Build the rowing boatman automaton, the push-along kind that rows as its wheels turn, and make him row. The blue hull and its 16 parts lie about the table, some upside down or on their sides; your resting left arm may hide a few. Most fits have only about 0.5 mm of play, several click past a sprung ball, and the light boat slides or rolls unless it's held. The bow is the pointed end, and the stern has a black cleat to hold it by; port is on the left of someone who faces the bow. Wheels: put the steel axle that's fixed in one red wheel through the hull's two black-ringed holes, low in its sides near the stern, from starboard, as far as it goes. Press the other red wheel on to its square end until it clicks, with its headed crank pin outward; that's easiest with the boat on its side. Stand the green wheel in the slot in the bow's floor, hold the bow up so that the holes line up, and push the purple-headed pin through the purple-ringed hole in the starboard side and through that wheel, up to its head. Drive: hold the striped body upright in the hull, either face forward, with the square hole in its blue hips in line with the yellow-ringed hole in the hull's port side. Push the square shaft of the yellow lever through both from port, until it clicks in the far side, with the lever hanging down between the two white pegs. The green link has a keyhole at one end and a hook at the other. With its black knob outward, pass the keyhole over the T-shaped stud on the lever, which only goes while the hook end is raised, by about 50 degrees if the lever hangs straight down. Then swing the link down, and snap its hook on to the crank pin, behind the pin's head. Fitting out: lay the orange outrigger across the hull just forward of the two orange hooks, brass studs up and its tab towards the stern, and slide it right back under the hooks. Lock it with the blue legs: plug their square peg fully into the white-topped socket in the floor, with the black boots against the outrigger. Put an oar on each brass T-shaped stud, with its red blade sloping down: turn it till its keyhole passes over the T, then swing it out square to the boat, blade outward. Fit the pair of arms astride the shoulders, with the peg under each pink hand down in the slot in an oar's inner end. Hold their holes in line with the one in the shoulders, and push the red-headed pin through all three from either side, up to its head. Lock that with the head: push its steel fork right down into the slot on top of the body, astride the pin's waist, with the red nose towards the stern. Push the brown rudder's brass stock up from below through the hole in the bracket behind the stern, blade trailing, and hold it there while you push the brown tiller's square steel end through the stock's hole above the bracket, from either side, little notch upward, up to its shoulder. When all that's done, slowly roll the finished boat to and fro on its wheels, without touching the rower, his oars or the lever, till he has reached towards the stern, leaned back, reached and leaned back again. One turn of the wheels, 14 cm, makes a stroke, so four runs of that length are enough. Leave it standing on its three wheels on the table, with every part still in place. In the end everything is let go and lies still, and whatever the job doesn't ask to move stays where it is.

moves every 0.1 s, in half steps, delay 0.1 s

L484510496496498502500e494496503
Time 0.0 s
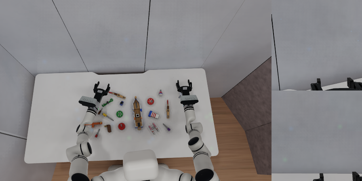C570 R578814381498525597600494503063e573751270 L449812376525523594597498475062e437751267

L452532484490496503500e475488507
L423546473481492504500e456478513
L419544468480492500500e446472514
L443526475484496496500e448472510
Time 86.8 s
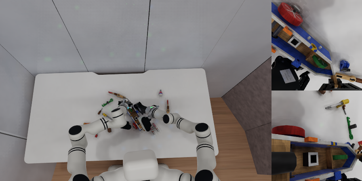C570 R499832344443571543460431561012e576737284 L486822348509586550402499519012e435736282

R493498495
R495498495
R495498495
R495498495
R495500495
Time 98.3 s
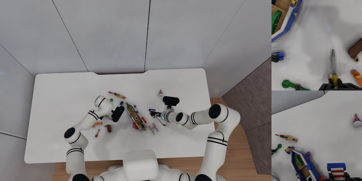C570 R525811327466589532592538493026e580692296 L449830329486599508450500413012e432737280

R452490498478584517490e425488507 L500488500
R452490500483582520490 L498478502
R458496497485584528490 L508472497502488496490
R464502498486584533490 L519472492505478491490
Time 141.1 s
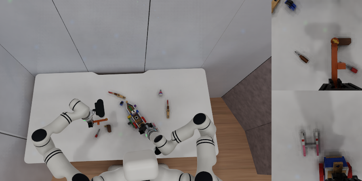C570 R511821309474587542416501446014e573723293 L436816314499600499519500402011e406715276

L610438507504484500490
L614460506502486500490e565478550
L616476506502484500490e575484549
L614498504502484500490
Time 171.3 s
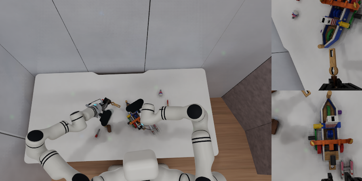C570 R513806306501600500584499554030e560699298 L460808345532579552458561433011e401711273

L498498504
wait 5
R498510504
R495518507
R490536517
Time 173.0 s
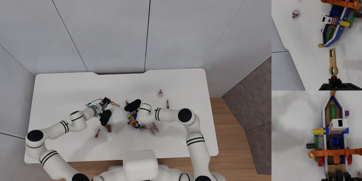C570 R510821310501600500584499554030e554711297 L459808345532579553458562433011e401711273

hold
hold
hold
R500502502500500500470
R500502502500500500470
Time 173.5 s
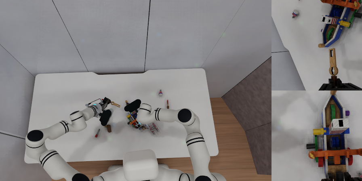C570 R510822310501600500584499554023e554711296 L459808345532579553458562433011e401711273

R500500500500500500483
R500500500500500500487
R500500500500500500487
R500500500500500500487
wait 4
L512504487500502496490
L525506475501502494490
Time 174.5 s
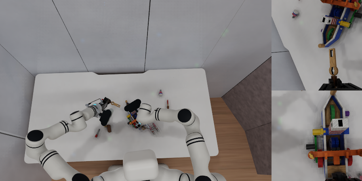C570 R510822310501600500584499554014e553711296 L459808345532579553458562434011e400712271

L555516442502502486490
L578522417504502480490
L589532398503502476490
L593530396503502474490
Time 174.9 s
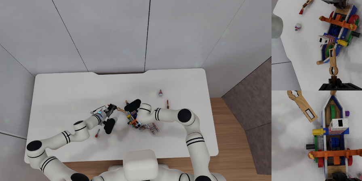C570 R510822310501600500584499554014e553711296 L471810334541573555463568437011e399725261

L581526413501502478490
L569524430500500482490
L541520461501500488490e525552439
L520518480501500494490e519530462
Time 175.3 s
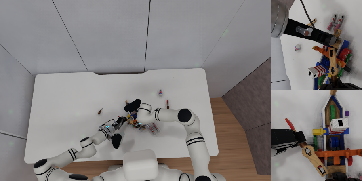C570 R510822310501600500584499555014e553711296 L485816318551566555471574439011e402741245

L507512495
L504506497
L502504498
hold
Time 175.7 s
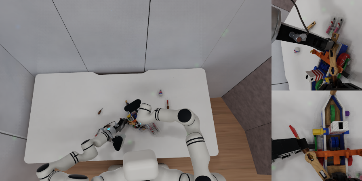C570 R510822310502600500584499555014e553711296 L487818317552565556473574439011e404744241

hold
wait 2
L500502500
L500502500498500502490
L500504500
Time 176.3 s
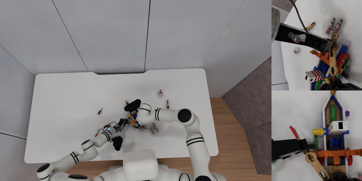C570 R510822310501600500584499555014e553711296 L487818317551565555472574439011e404744241

L502504500
L502506500
L500508500
L500506500
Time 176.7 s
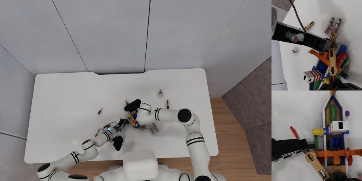C570 R510822310501600500584499555014e553711296 L487819317551566555472573438011e404745242

L500506500
L500508500
L500510500
L500510500
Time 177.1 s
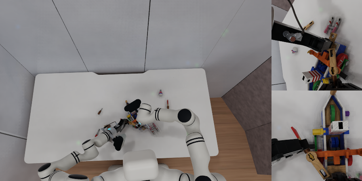C570 R510822310501600500584499555014e553711296 L487820317551566555472573438011e405745242

L500508500
L498506500
L498504500
hold
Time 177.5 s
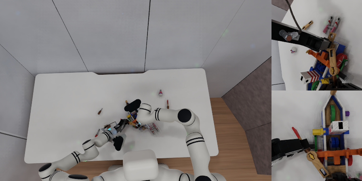C570 R510822310501600500584499555014e553711296 L487821317551566555472573438011e406746241

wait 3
L498502498498486500490
L497502496498472500490
L499502490496466498490
L499502490497468496490
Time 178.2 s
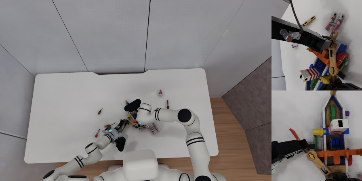C570 R510822310501600501584499554014e553711296 L487822316544566561479573435011e411751233

L501502492498480498490
L500502496498492498490e521510476
hold
hold
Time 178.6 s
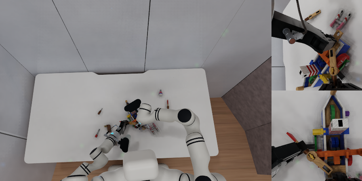C570 R510822310501600501584499554014e553711296 L487822316538566565488573433011e419756224

hold
hold
L498500498489502495514
L498502496475502491508
L498500498473498489505
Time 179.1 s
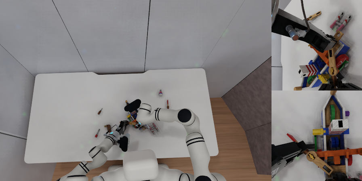C570 R510822310502600500584499555014e553711296 L487822315540569560491569428016e417755227

L498496500475490489500
L498496498473488487500
L498496498474488485500
L496498500476484485500e498496516
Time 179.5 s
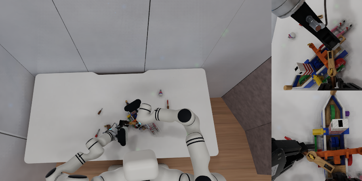C570 R510822310502600500584499555014e553711296 L487822313544576548503553415019e412752237

L496500498476480485500e505502505
L503500492476478481500
L503498492476478479500
L502498496479478477500
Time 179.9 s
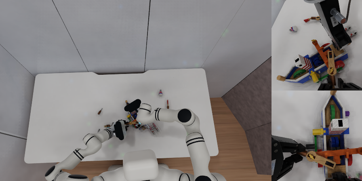C570 R510822310501600500584499555014e553711296 L487822312548578541521535409019e411751239

L498500496481478478500
L498500496481478476500
L498500496481478476500
L498500496483478476500
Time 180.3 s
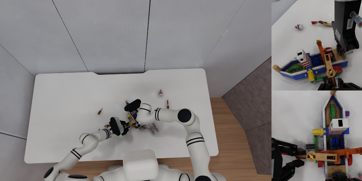C570 R510822310501600500584499555014e553711296 L489822310556574537540515410019e411751238

L498500496485478474500
L498500498492474485500
L496502498498470496500
L508496497502478498500
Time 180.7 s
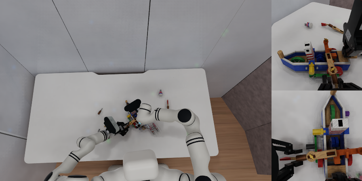C570 R510822310501600500584499555014e553711296 L488823310558570541557501418019e412752232

L506496497500482498500
L504496500502490500500
Le514506486
hold
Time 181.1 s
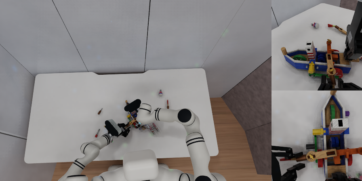C570 R510822310501600500584499555014e553711296 L489823309554570547565501424019e418755224

L500496502
L500496502
L498498504
L498498502
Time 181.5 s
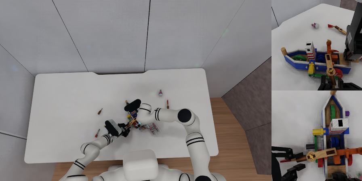C570 R510822310501600500584499555014e553711296 L489822309554570548565501424019e418755224

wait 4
R500500500500500500514 L500500500500500500512
R500500500500500500512 L500500500500500500512
R500500500500500500509 L500500500500500500508
hold
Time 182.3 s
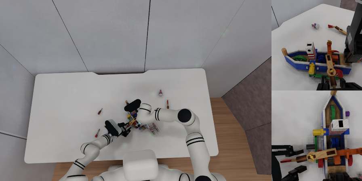C570 R510822310501600500584499555024e553711296 L489822309554569548565501424030e418755224

hold
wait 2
R500496500 L498498498
R500492500 L495494495
R502482500 L489488491
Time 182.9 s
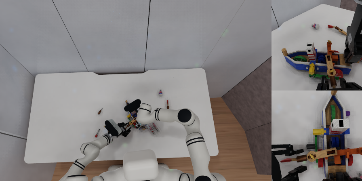C570 R510822310501600500584499555024e554711296 L489822309554569548565501424030e418755223

R500472502 L486482486
R501468506500496500500 L481480490
R505468509500492500500 L478480495
R520476519503472504500 L472488531498504500500
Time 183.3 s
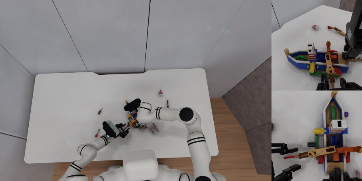C570 R510817310501600500583499556024e556708297 L486818307554569548565501424030e415753223

R533484526505452509500 L469494561498508500500
R552494538509436509500 L460498596500510502500
R561500546511424509500 L462500612500512502500
R565504546513422510500 L462498616500512502500
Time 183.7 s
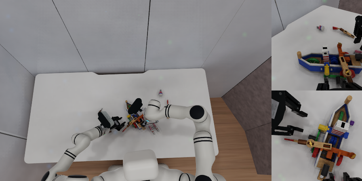C570 R518814316494600504543499590024e568706298 L478817323557570542559500419030e409748240

R567506546515422510500e590516485 L467498609500510502500
R565506544517424508500e583520480 L479500578
R570510541517430506500 L490500549498502498500
R564508538518432504500 L502502516
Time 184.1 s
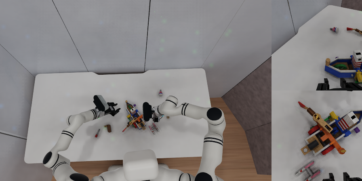C570 R529815323485598508490490599024e582708295 L473817339558571540555501417030e410744256

R560504539520436504500 L503500506
R558506537520436502500 L506500499
R560508537522438503500 L504500498
R558506535522440501500
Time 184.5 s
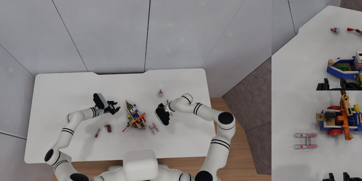C570 R539816331476596513440475576024e593711290 L472817341559571539555501416030e412744258

R558508533522442501500
R554506533524442501500e530532469
R559510529524444499500
R554514521523448497500
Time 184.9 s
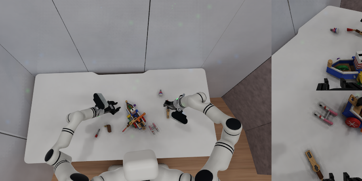C570 R550817339468593518413464532024e599716285 L473817340559570539555500416030e412744258

R546512520520452498500
R530508516514466500500
R523508509508480499500
R508504503504490500500
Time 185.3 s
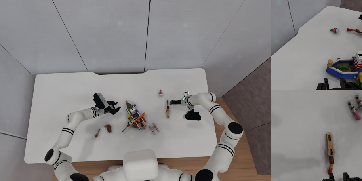C570 R558818344464591520407463497024e601720282 L473817340559570539555500416030e412744258

hold
hold
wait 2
R497508496
R493518493
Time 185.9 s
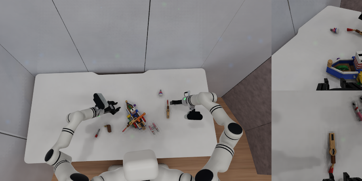C570 R559819344463591520407463495024e601721282 L473817340559570539555500416030e412744258

R486536486
R480552481
R480550485
R481542492
